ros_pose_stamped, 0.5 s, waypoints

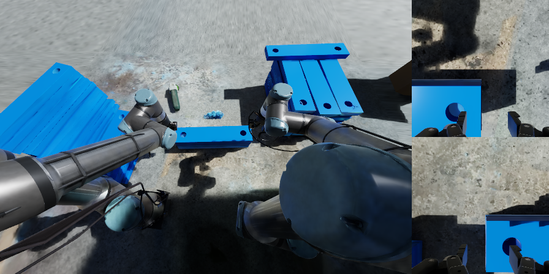R 470 -234 246, 0 1 -100, -10 99 1, 56. L 416 281 243, 0 -1 -100, -11 99 -1, 55. Camera 84 -10 968, 40 9 -91, 10 -99 -5
right_pose: {position: {x: 0.4701, y: -0.2342, z: 0.2459}, orientation: {x: -0.052, y: 0.999, z: 0.003, w: 0.000}}
right_gripper: {position: 0.0564}
left_pose: {position: {x: 0.4158, y: 0.2811, z: 0.2428}, orientation: {x: 0.055, y: -0.998, z: 0.004, w: 0.000}}
left_gripper: {position: 0.0554}

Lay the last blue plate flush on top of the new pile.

right_pose: {position: {x: 0.4650, y: -0.2381, z: 0.2465}, orientation: {x: -0.052, y: 0.999, z: 0.002, w: 0.001}}
right_gripper: {position: 0.0562}
left_pose: {position: {x: 0.4101, y: 0.2849, z: 0.2441}, orientation: {x: 0.054, y: -0.999, z: 0.004, w: 0.000}}
left_gripper: {position: 0.0556}
